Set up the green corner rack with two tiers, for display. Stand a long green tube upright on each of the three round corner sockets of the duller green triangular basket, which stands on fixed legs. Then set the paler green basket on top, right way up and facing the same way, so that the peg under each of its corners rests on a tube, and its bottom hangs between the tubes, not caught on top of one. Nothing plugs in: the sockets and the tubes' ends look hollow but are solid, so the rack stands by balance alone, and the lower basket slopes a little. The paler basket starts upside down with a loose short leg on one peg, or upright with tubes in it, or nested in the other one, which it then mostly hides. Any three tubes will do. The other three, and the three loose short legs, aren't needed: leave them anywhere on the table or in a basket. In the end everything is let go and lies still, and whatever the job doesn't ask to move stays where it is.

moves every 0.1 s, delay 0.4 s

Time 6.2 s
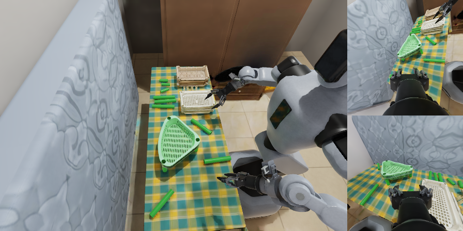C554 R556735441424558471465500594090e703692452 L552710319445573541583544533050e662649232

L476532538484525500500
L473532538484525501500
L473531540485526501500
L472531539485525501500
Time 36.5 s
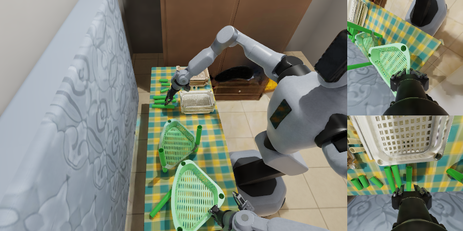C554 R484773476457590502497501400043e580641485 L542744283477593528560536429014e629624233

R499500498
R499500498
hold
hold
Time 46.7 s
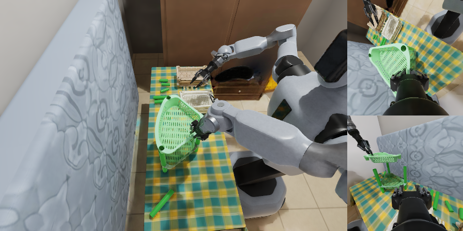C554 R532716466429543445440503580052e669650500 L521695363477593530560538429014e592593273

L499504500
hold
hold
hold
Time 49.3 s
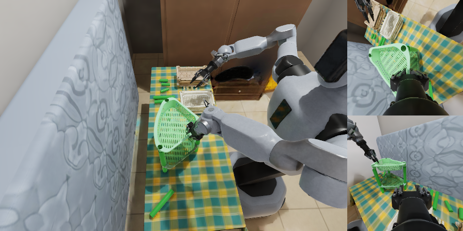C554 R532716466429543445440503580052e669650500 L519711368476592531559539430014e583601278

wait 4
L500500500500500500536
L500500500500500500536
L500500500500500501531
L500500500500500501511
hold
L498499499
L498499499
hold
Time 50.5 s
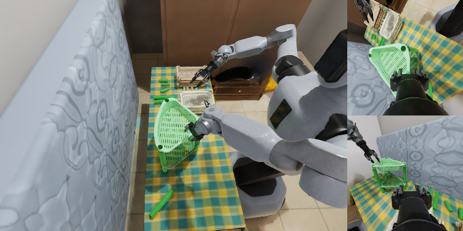C554 R532716466429543445440503580052e669650500 L520711368476592531559539430049e583601278

L501488498
L504477495
L507463494
L509457492
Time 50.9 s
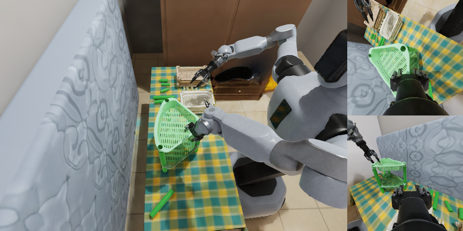C554 R532716466429543445440503580052e669650500 L519711368476592531559539430049e584600277

L520458496
L531464499
L539475504
L538483505
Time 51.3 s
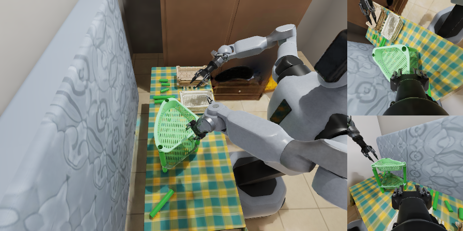C554 R532716466429543445440503580052e669650500 L522697364476592531560539430049e591594273

L531491504
L522493503
L512497502
L505499501
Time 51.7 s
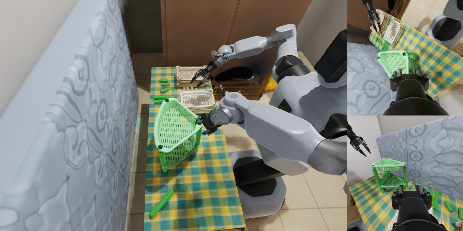C554 R532716466429543445440503580052e669650500 L534688365475592531560540430049e599590269

hold
hold
hold
hold
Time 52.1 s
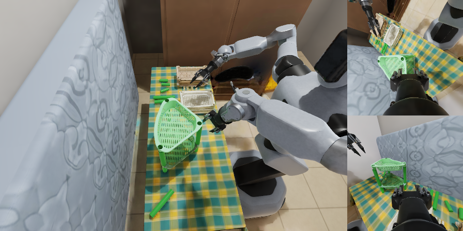C554 R532716466429543445440503580052e669650500 L540686366475592531559540430049e602588268

hold
hold
hold
hold
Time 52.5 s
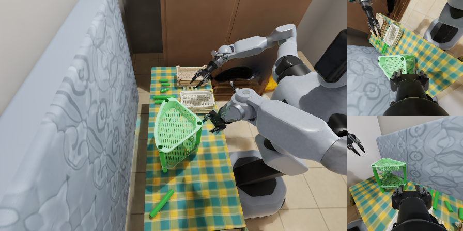C554 R532716466429543445440503580052e669650500 L540686366475592531559540430049e602588268

hold
hold
hold
hold
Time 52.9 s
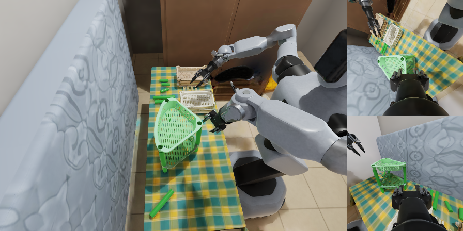C554 R532716466429543445440503580052e669650500 L540686366475592531559540430049e602588268

hold
hold
hold
hold
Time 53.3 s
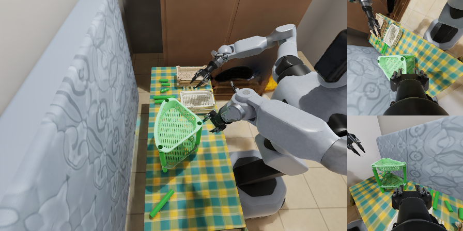C554 R532716466429543445440503580052e669650500 L540686366475592531559540430049e602588268

done
